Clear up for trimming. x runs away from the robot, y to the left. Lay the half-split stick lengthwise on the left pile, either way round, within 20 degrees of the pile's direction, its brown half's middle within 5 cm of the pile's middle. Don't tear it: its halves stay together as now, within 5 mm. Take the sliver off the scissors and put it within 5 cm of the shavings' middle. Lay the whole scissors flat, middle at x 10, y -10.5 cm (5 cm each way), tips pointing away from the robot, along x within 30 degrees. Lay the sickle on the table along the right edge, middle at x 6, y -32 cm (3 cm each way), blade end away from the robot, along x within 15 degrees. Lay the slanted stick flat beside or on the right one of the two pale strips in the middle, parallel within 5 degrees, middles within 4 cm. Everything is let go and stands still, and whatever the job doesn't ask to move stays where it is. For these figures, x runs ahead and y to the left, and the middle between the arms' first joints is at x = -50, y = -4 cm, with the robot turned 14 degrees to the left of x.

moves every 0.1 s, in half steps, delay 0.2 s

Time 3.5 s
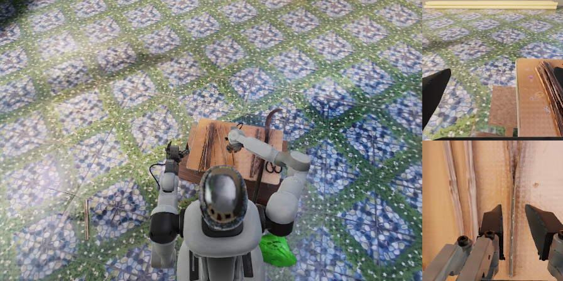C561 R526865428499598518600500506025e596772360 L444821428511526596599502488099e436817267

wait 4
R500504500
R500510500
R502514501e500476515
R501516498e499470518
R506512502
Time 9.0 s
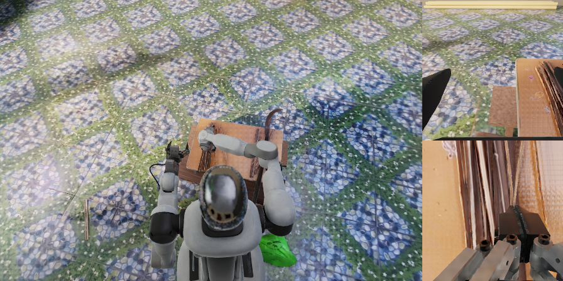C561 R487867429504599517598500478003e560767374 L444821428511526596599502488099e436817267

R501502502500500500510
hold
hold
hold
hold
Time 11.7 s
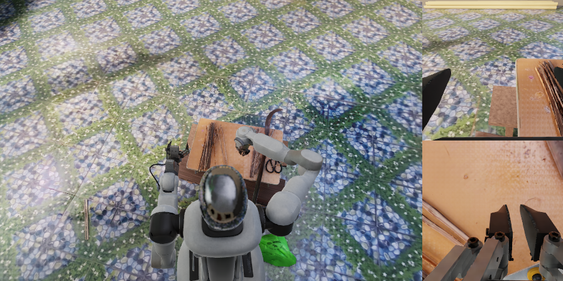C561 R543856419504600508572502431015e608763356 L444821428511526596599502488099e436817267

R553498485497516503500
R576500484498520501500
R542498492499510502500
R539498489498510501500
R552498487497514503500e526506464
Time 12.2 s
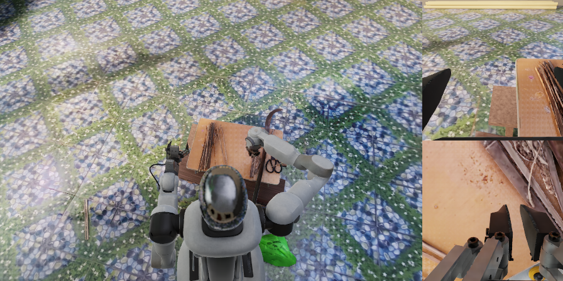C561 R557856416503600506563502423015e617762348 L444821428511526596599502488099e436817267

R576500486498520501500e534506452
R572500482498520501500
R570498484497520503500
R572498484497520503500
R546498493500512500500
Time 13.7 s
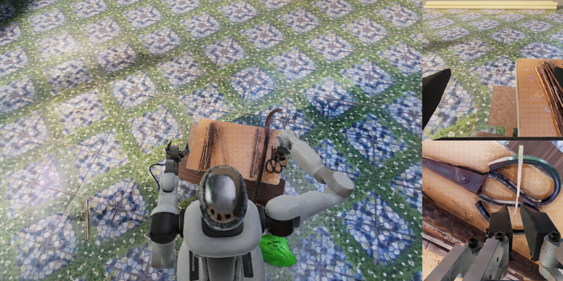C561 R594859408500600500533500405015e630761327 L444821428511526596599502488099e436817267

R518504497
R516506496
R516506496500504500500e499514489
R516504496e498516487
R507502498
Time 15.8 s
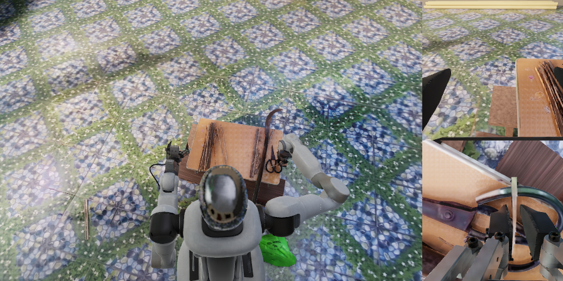C561 R600870408500600501528501404014e627770324 L444821428511526596599502488099e436817267

R498502499499500502495
R500500500499500502495
R500500500500500500495
hold
hold
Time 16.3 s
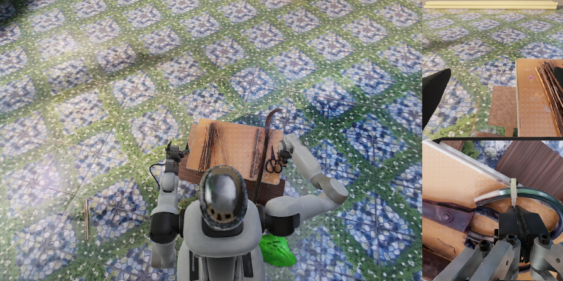C561 R600870408500600500528501404003e627771324 L444821428511526596599502488099e436817267

hold
R498500501500500500508
R498474501500494500500
R498450499500488500500
R497440510500476500500
R492446512500466500500
R476466522502464501500
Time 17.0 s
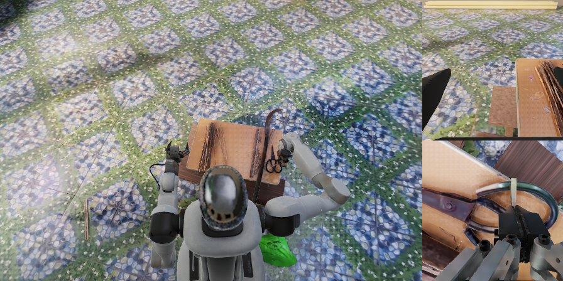C561 R600863408500600500537500407003e627770325 L444821428511526596599502488099e436817267

R469484526502464499500
R455496530500464500500
R455500532500464500500
R458500535500466500500
R458500535498466499500
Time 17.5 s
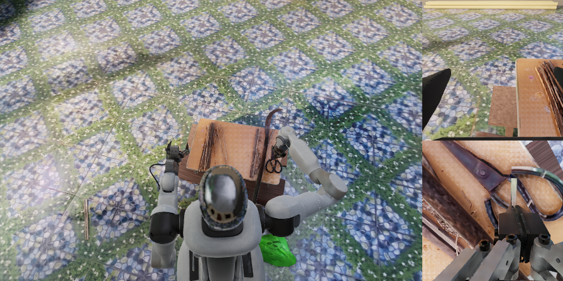C561 R591858415500600501566501425003e624769331 L444821428511526596599502488099e436817267

R457500537500466500500e477488549
R457500537500464500500e481478549
R462500534501464498500
R456502535501464498500
R456502535500466500500
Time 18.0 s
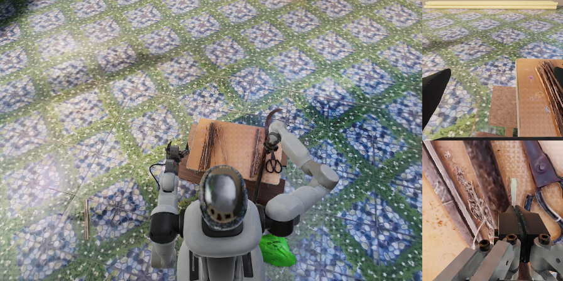C561 R579858423500600500587501451003e618766343 L444821428511526596599502488099e436817267

R458502535500468500500e486390579
R490500520499480496500e492400560
R509516511500488494500e488438540
R506530506499492496500
R499528504499494498500
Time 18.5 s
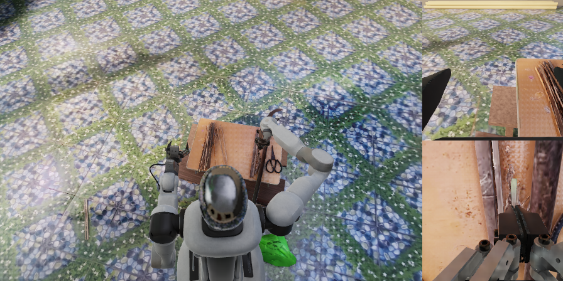C561 R570859430499600501596502472003e614755355 L444821428511526596599502488099e436817267

R501522504
R507520504
R506518502
R502518499
R502518499e493492510
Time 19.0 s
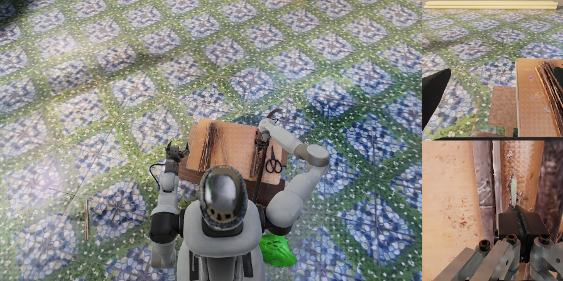C561 R570865431500600500597501475003e611752358 L444821428511526596599502488099e436817267

R502518499e493490510
R506512502
R503506503500500500514
R501502502500500500510
R502502501500502500506
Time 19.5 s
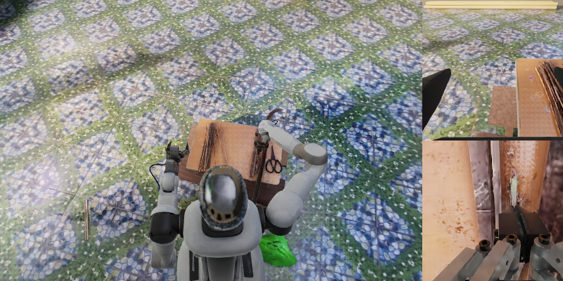C561 R570868430499600500597501475006e610752359 L444821428511526596599502488099e436817267

hold
hold
hold
hold
hold
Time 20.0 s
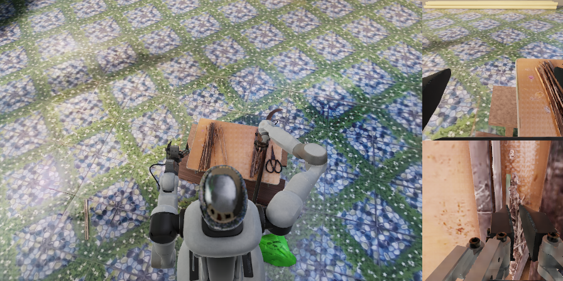C561 R570868430499600500597501474013e611750359 L444821428511526596599502488099e436817267

hold
R503458497
R509416492500498500500
R525432480502492501515
R538472459502486501515
R547498443498486499510
R549498444498486499517
R547498448501486498514
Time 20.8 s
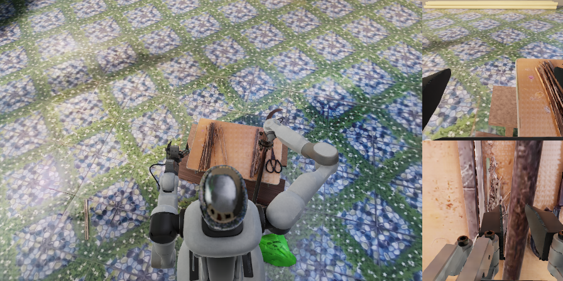C561 R577858423499600500598501480027e618740354 L444821428511526596599502488099e436817267

R545500449501488498510
R524500463499492502500e513466485
R518504474499494502510e506472494
R523508480500494500510
R523510480498496499507
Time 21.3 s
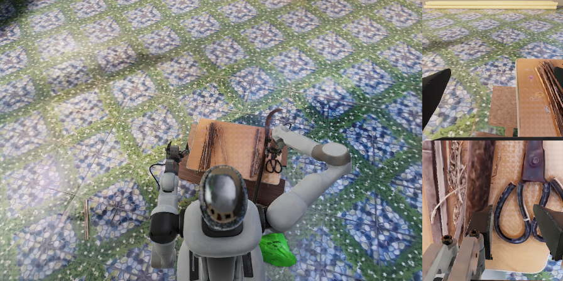C561 R586858414499600501599501489043e623730349 L444821428511526596599502488099e436817267

R517508484500496500500
R512506489
R510504488e494478506
R507504490499498502500e490472512
R511504491
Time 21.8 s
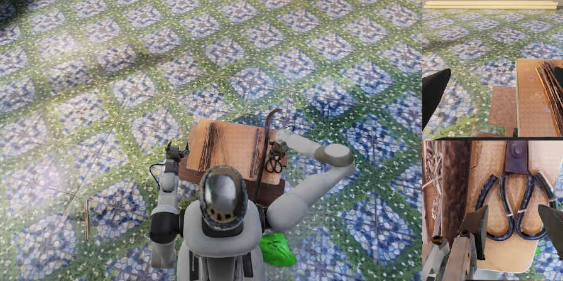C561 R591861410499600501600501491050e625729347 L444821428511526596599502488099e436817267

R511506491498496499500
R506502494
R506500495e491482508
Re491482508
hold
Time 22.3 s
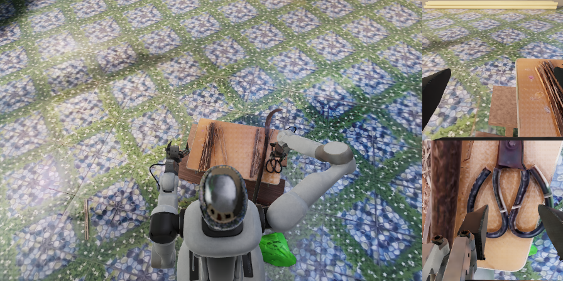C561 R593862408499600500600501493050e624725349 L444821428511526596599502488099e436817267

hold
R496500501
hold
hold
hold
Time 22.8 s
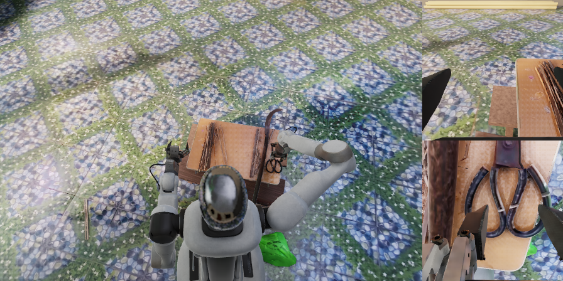C561 R593862408500600500600500494050e622724350 L444821428511526596599502488099e436817267

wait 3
R498514501
R498526501
R502530499501502498500
R504520501e481492521
R502516501e478486525
R508514502
R510514501
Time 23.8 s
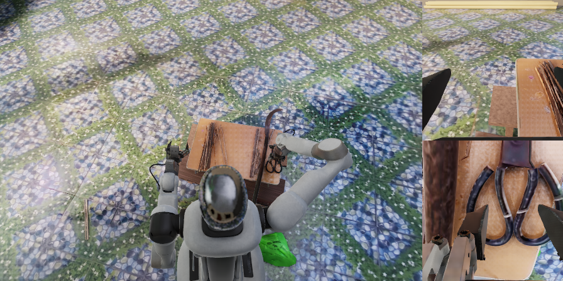C561 R591867408499600500600501493050e619725353 L444821428511526596599502488099e436817267

R506516500
R506516502e479494521
R504514501e476488524
R510506503501500498460
R510502503500500500460
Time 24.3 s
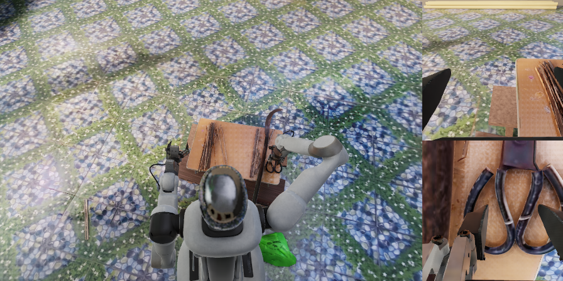C561 R591871408499600500600501493050e616724357 L444821428511526596599502488099e436817267

R505500504500500500462
R506500502501502498466e491492508
R504500501501502498466e491492508
R504500501500500500466
hold
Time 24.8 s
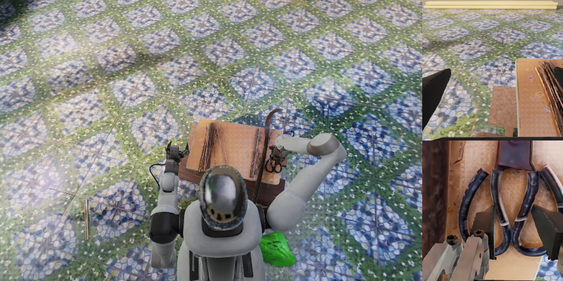C561 R592871408500600500600500493036e614723358 L444821428511526596599502488099e436817267

hold
hold
hold
R502468501
R500434500
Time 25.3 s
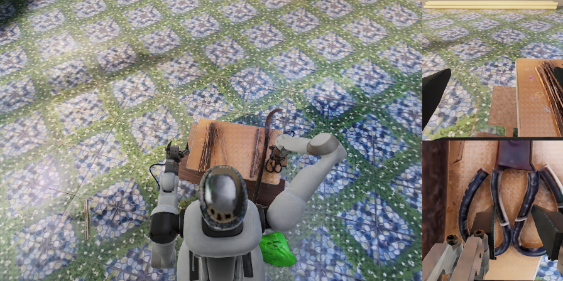C561 R592871408499600500600501493036e614721358 L444821428511526596599502488099e436817267

R474430511
R447444515500504500490
R429470520e466480527
R425488527502502501490
R432500525500504500490
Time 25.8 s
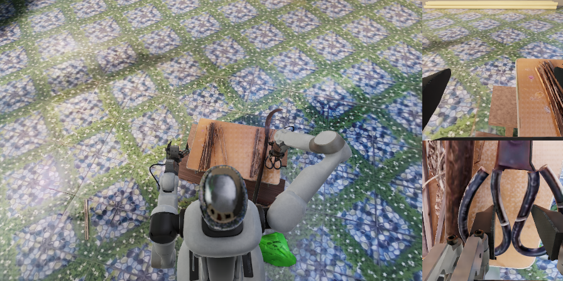C561 R585858411500600500599500490036e613715358 L444821428511526596599502488099e436817267

R434502524500506500490
R430500529500506500490
R431500527e481530519
R433500528500504500490e490540514
R427500526501508502490
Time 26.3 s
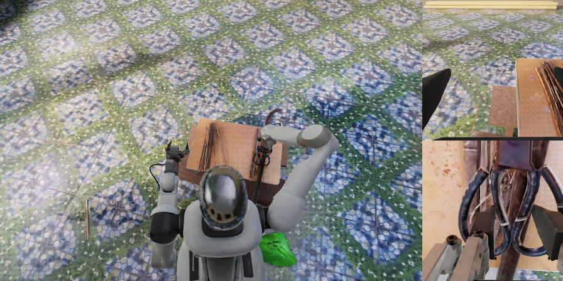C561 R568858417501600500599499485036e604717366 L444821428511526596599502488099e436817267

R429498528502506501490
R429500526500504500490e488556511
R429504528499506502490e494572506
R425504527501506504490
R440516524501506502490
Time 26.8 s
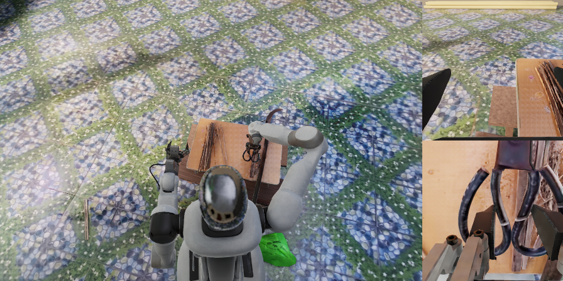C561 R552859423501600499598499479036e600728369 L444821428511526596599502488099e436817267

R458528514e484560505
R474532509e492562500
R477522506
R486518506
R495518503e503538490
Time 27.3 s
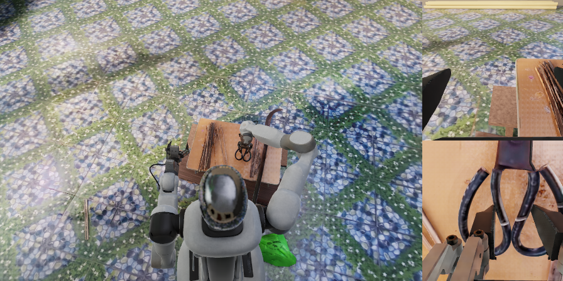C561 R542864427500600500597500477036e597742371 L444821428511526596599502488099e436817267

R498518499e509546486
R494516498
R496514501
R498514501
R496514501e501532490
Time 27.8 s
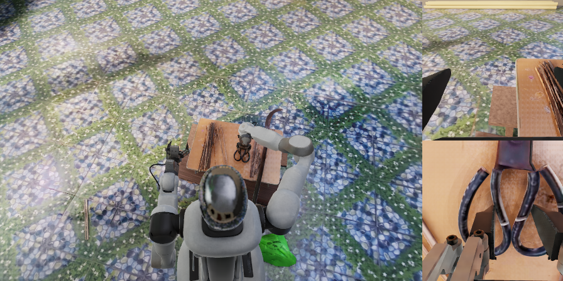C561 R542869427500600500597500477036e596749369 L444821428511526596599502488099e436817267

R496510501e504534489
R494504498499502502516
R499500502500502500516
R501500502500502500514
hold
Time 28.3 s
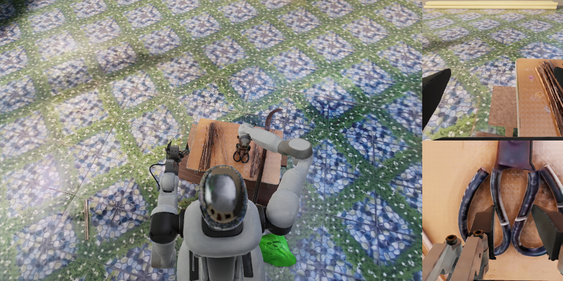C561 R541871427500600500597500477046e596753368 L444821428511526596599502488099e436817267

hold
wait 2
R510460503
R519420506
R541430523508500500500
R554468527511500499500e542504471
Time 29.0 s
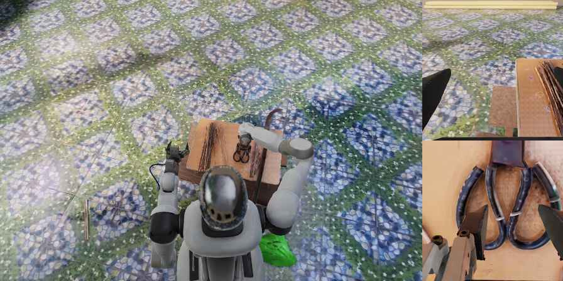C561 R544864427500600499597499475050e599752367 L444821428511526596599502488099e436817267

R561492519507502498500e536516471
R557496520506502500500
R561496525509502499500
R566498524507502498500
R568498525507502498500
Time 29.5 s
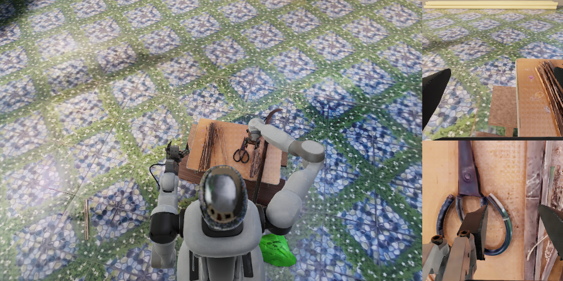C561 R559859434502600508597500475050e608749362 L444821428511526596599502488099e436817267

R569496527507504498500
R566496524507504498500
R541496517
R532498512
R529498513504500499500
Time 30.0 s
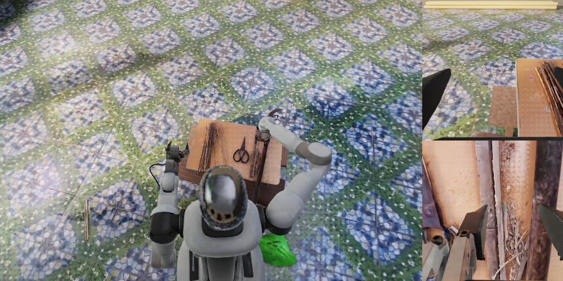C561 R573859440504599513596500473050e613748358 L444821428511526596599502488099e436817267

R535496515
R529498509e506478502
R520498508502500499500e501474504
R522496509
R515498505
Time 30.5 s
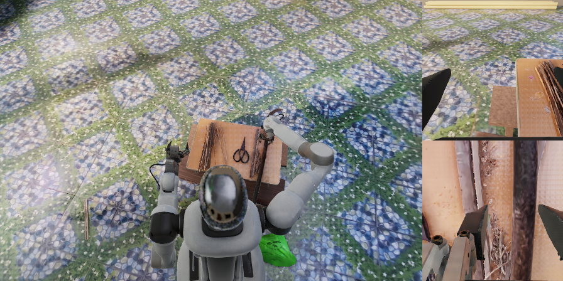C561 R580859442504599515596500472050e614746357 L444821428511526596599502488099e436817267

R517498507502502501500
R519498508
R517498507e501480504
R510500503e498480506
R505498504
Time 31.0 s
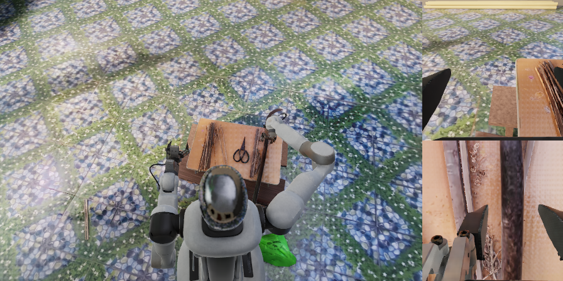C561 R583859443504599516596501472050e614744357 L444821428511526596599502488099e436817267

hold
hold
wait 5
R498514499502498499500
R496528499
R494534494
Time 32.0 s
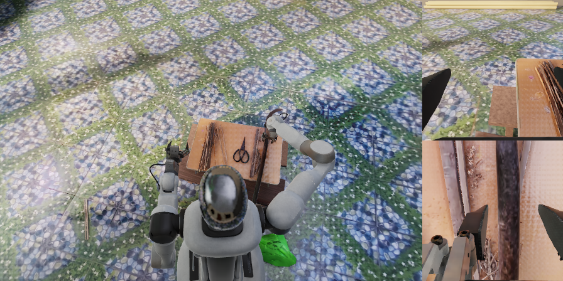C561 R584859445505598517596501472050e613743358 L444821428511526596599502488099e436817267

R497524495
R502518499e488492511
R502518499e488490513
R504516499
R504514499
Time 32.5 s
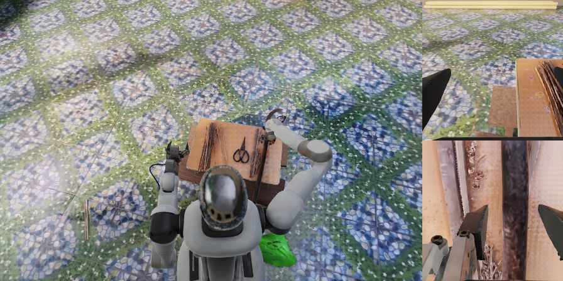C561 R582865444504598517596501473050e612744360 L444821428511526596599502488099e436817267

R502516499
R501516496
R501512496498500499460
R501506498498500499460e491488510
R501504498500500500461e493486508
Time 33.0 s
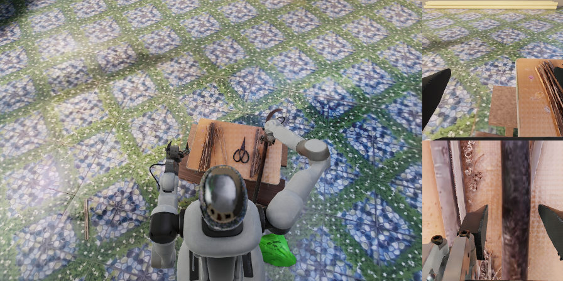C561 R583868444505598517596500472040e610744361 L444821428511526596599502488099e436817267

R501502498500498500475
R501502498500498500474
R501502498500500500474
hold
hold
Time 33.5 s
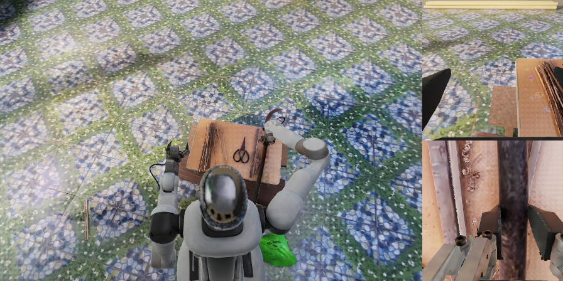C561 R583868444505598517596500473027e610742362 L444821428511526596599502488099e436817267

R506480494
R512456489
R534460477
R550476474502498501490
R545494470
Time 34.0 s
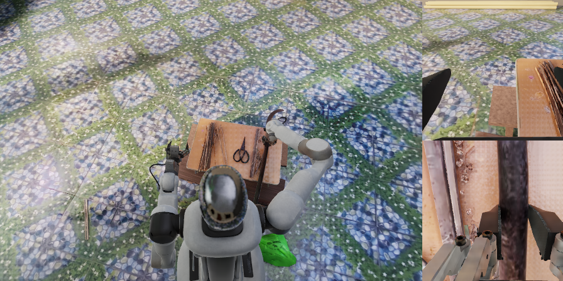C561 R586863441504599517596500473027e613740359 L444821428511526596599502488099e436817267

R535498475
R524496482502496501490
R528498484e515480486
R527498487e511480491
R518496495
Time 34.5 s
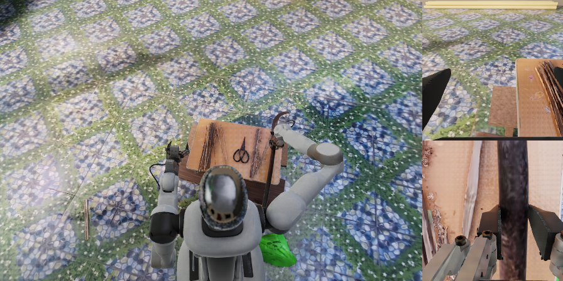C561 R596865433504599516597500474027e620738353 L444821428511526596599502488099e436817267

R511502499
R505506504
R503510503
R505510504e490490512
R505508506e490486514
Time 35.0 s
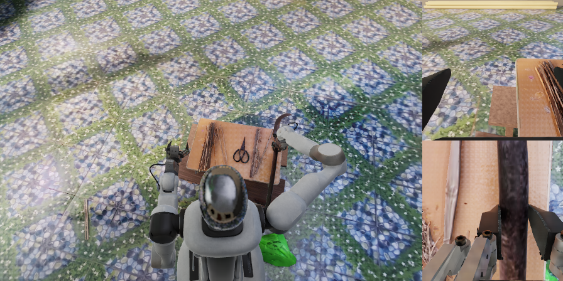C561 R598867431504599516597500475027e621736352 L444821428511526596599502488099e436817267

R507508504
R506502506502500501522
R505502504502500501522
R504502499501500498519
R504500499501500498506e494492506
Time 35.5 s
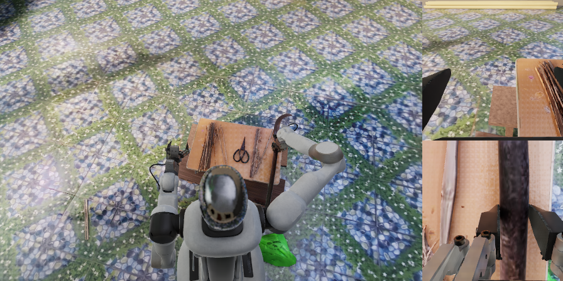C561 R598868432503598517597501475042e619735353 L444821428511526596599502488099e436817267

Re494492506
hold
hold
hold
hold
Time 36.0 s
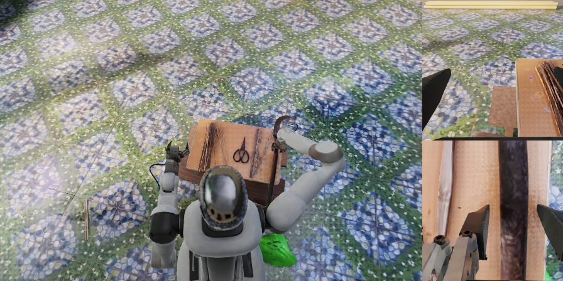C561 R599869431504598517597500475047e619735354 L444821428511526596599502488099e436817267

hold
hold
hold
R493468502500504500500
R486434504500506500500
R466448515500514500484
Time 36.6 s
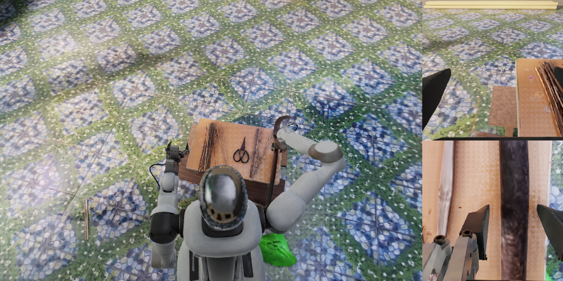C561 R599867431505598517597500474047e619734354 L444821428511526596599502488099e436817267

R454482515499520502484
R451502510500516500488
R475502505500510500500
R480508502500506500491e497524503
R484512504500506500492e498530501
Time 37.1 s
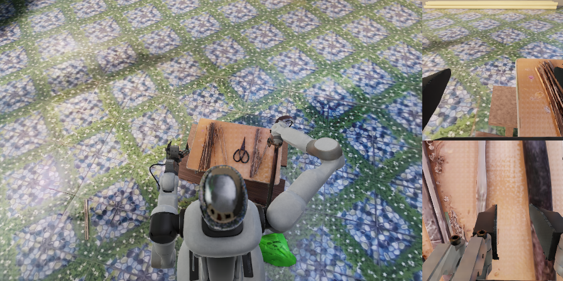C561 R589860434506598516592501462032e617732356 L444821428511526596599502488099e436817267

R482514503500506500494
R489510507
R488508505498504499500
R493508504e499526498
R494508505500504500500e502530494
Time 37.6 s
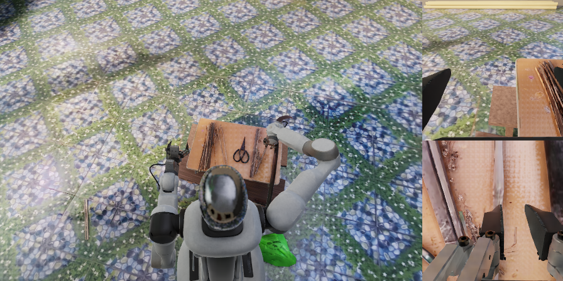C561 R585863435507599516591501458024e615736357 L444821428511526596599502488099e436817267

R491510501500506500500
R499506502
hold
R504500501e504510493
R506502500e506510494
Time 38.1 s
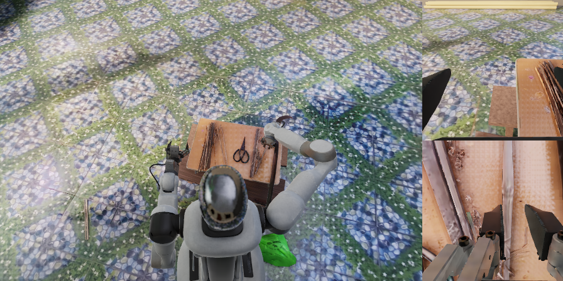C561 R582864436507599516590500456024e615740358 L444821428511526596599502488099e436817267

R506502500
R506500500
hold
hold
hold
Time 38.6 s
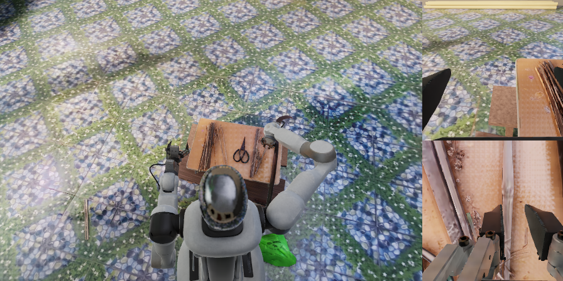C561 R583864436508599515590500456024e615741358 L444821428511526596599502488099e436817267

hold
hold
R501512504
R500522508
R495524509
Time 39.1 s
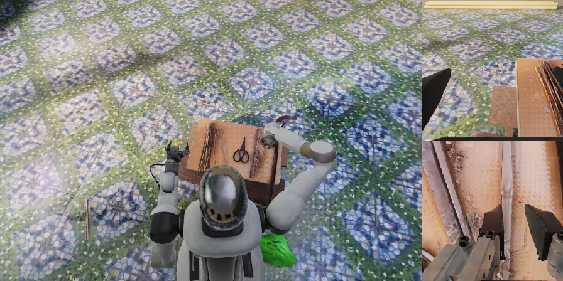C561 R583864436508598515590500456024e615742357 L444821428511526596599502488099e436817267

R494514505e499522498
R497512503e502522492
R496514501
R499514502
R495514503
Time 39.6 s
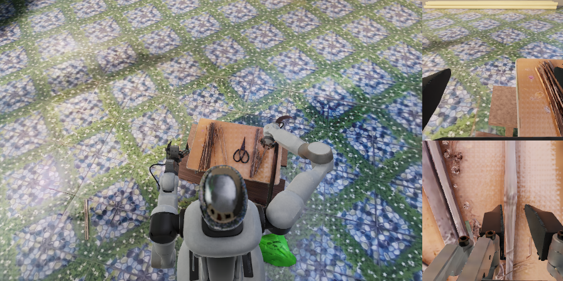C561 R583869437508598515590499456024e613746358 L444821428511526596599502488099e436817267

R495512503
R495508503501498502477
R495504503502498501477e502512494
R498502499500500500486e502512494
R499502498499500502491
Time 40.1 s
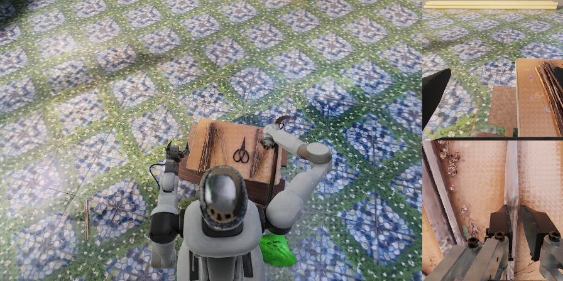C561 R583871438508598516590500457011e613747358 L444821428511526596599502488099e436817267

R499502498500500500491
R499502498500500500491
hold
hold
R489488503493494504491
